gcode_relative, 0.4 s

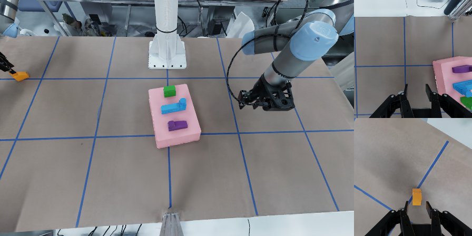R 186 -913 77, 0 1 -100, -85 -52 -1, 54. L 580 318 273, 0 -1 -100, -2 -100 1, 54. Camera 861 -12 789, -42 6 -91, 5 100 5

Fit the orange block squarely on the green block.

T1 G91 G1 X-0.3 Y-0.3 Z-12.7 A0.0 B0.1 C0.1 S54.4
T2 G91 G1 X0.0 Y0.0 Z0.0 A0.0 B0.0 C0.0 S54.3
